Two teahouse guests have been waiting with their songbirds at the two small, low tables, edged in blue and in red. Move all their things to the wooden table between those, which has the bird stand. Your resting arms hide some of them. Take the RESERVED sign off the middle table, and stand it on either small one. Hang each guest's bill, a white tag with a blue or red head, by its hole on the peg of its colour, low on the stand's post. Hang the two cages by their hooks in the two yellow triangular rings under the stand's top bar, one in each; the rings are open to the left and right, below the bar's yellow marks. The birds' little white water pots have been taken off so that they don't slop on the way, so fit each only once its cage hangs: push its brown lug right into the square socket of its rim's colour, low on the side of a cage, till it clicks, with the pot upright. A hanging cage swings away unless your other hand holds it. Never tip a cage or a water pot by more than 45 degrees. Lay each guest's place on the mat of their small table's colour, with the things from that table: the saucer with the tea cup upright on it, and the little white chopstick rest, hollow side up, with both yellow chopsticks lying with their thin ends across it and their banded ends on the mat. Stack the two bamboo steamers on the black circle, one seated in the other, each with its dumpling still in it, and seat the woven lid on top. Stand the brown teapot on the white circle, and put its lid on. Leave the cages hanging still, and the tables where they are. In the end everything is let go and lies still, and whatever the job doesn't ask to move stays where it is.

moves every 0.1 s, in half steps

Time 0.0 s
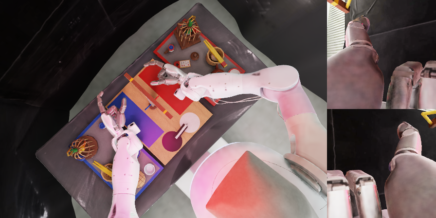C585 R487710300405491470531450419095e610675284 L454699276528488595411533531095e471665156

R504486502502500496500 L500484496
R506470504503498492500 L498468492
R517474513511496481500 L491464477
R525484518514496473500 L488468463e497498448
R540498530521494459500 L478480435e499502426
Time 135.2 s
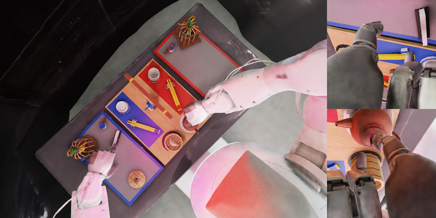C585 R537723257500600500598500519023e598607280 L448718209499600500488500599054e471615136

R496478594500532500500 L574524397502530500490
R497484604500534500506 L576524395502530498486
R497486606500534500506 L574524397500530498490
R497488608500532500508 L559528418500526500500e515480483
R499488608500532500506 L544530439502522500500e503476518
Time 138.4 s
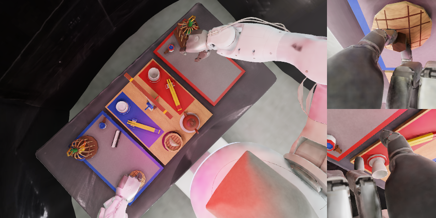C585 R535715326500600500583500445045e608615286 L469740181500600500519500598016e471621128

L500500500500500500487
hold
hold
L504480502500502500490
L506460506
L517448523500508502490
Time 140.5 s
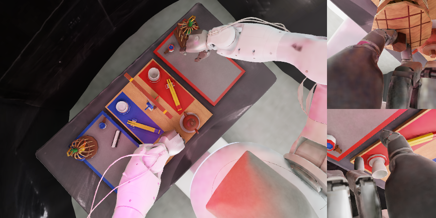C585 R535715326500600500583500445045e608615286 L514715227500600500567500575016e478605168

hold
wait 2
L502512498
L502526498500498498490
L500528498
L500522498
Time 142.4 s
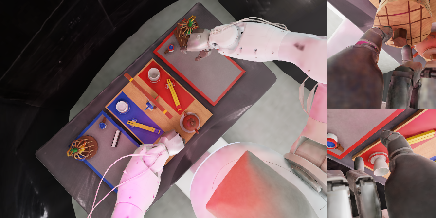C585 R536714328495600498582503442045e612616287 L514717227501600500566499575028e478606169

R528488534486524533500 L494440506502498500500
R537484550481532545500 L489424509
R542486565479536549495 L479430517506496500500
R543486575477538552495 L473444522508492500500
R539490582477538552493 L464466526508488498500
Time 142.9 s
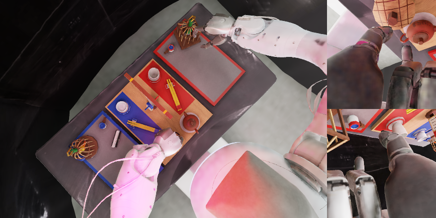C585 R545709344451586489554520418041e629629289 L509701231502600505562495578028e479600160

R535494586479538551500 L456484531508484496500
R525500581479536549500 L440506534508476496500e492512500
R519504575479534545500 L426520537510472495500e488522507
R502508556484526535500 L418528531510466495500
R488512537490520527500e482556501 L413532523508462496500
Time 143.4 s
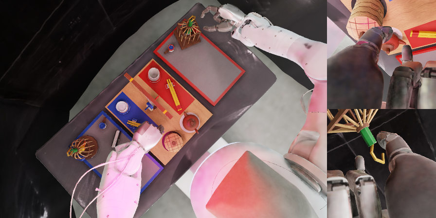C585 R548708363418557497518520404038e629645291 L490704240504599514540486591028e476605158

R473512518493512516500e484544501 L411528514504460498507
R470514508495506508500 L410526508502458498507
R478506501 L408522500500456498507
R494502498 L407520492500456500500
L407518486498458500505
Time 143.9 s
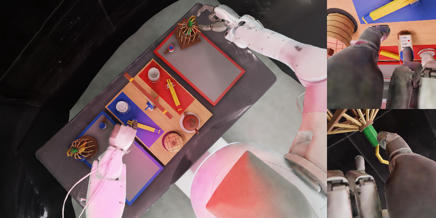C585 R544710365415552499512518402038e626651291 L465710240499599516501484599038e472610155

L406518478496460498500
Re512512495 L408516468492464497506
Re514514495 L409516460488468497505
R502504500 L421512455486476497505
L433508452486484495500
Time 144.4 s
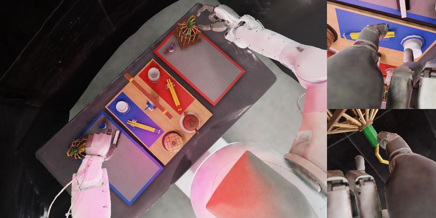C585 R544710365415552499512518402038e628653290 L444713231497600507474493596044e471614151

L453506461490490497500
L470504472492494497500
L487502487494498498500
L498502496
hold
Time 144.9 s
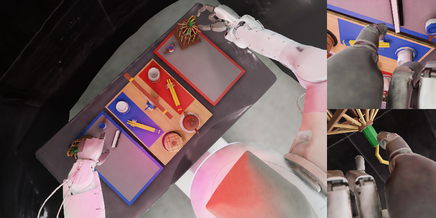C585 R544710365415552499512518402038e628653290 L437714225500600500469500595045e470614151

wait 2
R488504493
R475510486500496500500
R473510488
R476508494
R478506495
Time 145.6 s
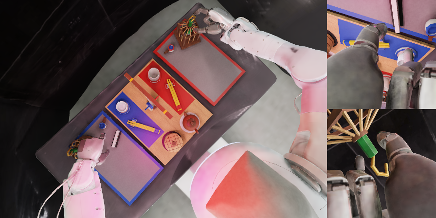C585 R538713362415553497514518403038e625654290 L437714225499600500469500595045e470614151

R478504495e496514498
R488502499500500500495e502514498
R500502500500500500495
R502500502500502500484
R502500502500502500487
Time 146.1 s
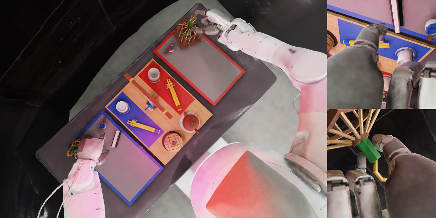C585 R536713362415552497514518403020e624656290 L437714225499600500469500595045e470614151

R500500502500500500478
R500500502500500500484
R500500500500500500487
R500500500500500500487e506508498
R500500500500500500487e506508498
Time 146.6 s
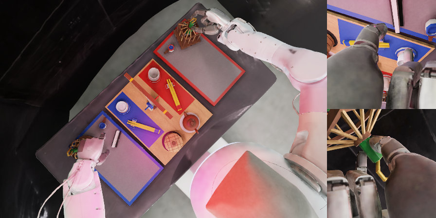C585 R536713362415553497514518403016e625657290 L437714225499600500469500595045e470614151

hold
hold
hold
R498480498
R496460494
